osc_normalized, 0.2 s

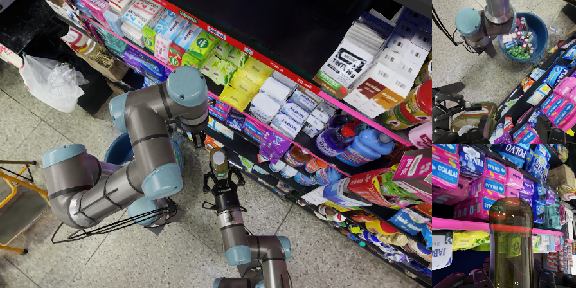R 295 120 1234, 71 69 -18, -70 72 0, 52. L 313 209 1379, 0 -1 -100, 72 69 -1, 64. Camera 142 32 2189, 20 13 -97, 55 -84 0

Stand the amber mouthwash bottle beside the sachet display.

[0.000, 0.000, 0.000, 0.000, 0.000, 0.000, 0.72, 0.045, 0.015, -0.048, 0.008, 0.002, 0.026, -0.47]
